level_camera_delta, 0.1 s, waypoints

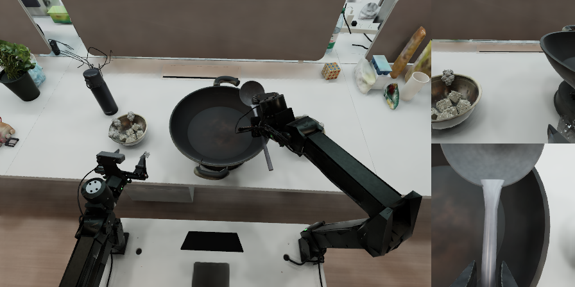R 128 642 508, -16 69 71, 98 5 17, 19. L -292 705 436, 20 8 98, 98 -4 -20, 89. Camera 855, -1 83 56, 100 2 0

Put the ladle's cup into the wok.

R443531495488500493481 L500500500
